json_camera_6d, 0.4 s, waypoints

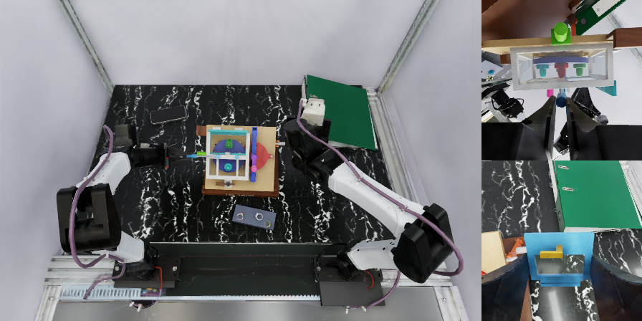R 200 -82 895, 24 -59 77, 97 12 -21, 66. L -173 -14 947, 73 -7 68, 2 -99 -12, 12. Camera 968, -1 -51 -86
{"right": {"position": [0.200, -0.082, 0.895], "rotation": [-0.030, -0.796, -0.604, 0.971, 0.120, -0.207], "gripper": 0.066}, "left": {"position": [-0.173, -0.014, 0.947], "rotation": [-0.679, -0.098, 0.728, 0.018, -0.993, -0.117], "gripper": 0.012}}

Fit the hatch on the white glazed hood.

{"right": {"position": [0.040, -0.069, 0.853], "rotation": [-0.143, -0.502, -0.853, 0.987, -0.014, -0.157], "gripper": 0.024}, "left": {"position": [-0.173, -0.014, 0.947], "rotation": [-0.680, -0.098, 0.727, 0.018, -0.993, -0.117], "gripper": 0.000}}
